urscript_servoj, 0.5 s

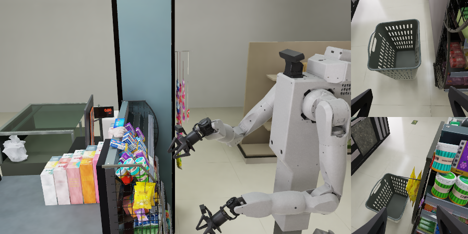R joints -42 -7 45 94 -61 -50 -49, 712 128 186, 83 29 -49, 33 -94 0, 58. L joints -5 8 -1 -96 0 39 1, 600 280 -161, 78 6 -62, -3 -99 -14, 89. Torso joints -63. Base. Camera 855 1427 846, -11 -93 -34, -99 12 0
servoj([-0.7285, -0.1241, 0.7813, 1.6394, -1.0636, -0.8642, -0.8511]) # right
rq_move(91) # right
servoj([-0.0918, 0.1478, -0.0130, -1.6696, -0.0076, 0.6787, 0.0106]) # left
rq_move(2) # left
set_torso([-0.063])
set_base([0.000, 0.000, 0.0000])

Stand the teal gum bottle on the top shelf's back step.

set_base([0.017, -0.016, 0.0000])
